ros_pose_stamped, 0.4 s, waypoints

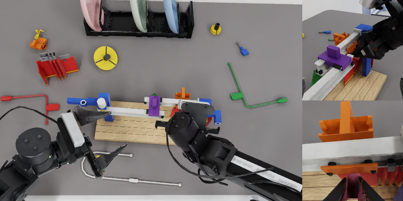R 286 -111 134, 77 8 -64, -5 -98 -18, 11. L 204 67 229, 47 -85 -22, -88 -48 -3, 85. Camera -5 9 853, 42 -4 -91, 0 -100 4
right_pose: {position: {x: 0.2865, y: -0.1105, z: 0.1342}, orientation: {x: -0.903, y: 0.060, z: -0.420, w: 0.070}}
right_gripper: {position: 0.0109}
left_pose: {position: {x: 0.2035, y: 0.0669, z: 0.2287}, orientation: {x: 0.666, y: -0.409, z: 0.543, w: 0.308}}
left_gripper: {position: 0.0854}

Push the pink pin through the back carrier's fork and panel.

right_pose: {position: {x: 0.2898, y: -0.1105, z: 0.1342}, orientation: {x: -0.896, y: 0.051, z: -0.436, w: 0.071}}
right_gripper: {position: 0.0000}
left_pose: {position: {x: 0.2035, y: 0.0669, z: 0.2287}, orientation: {x: 0.665, y: -0.408, z: 0.544, w: 0.308}}
left_gripper: {position: 0.0858}
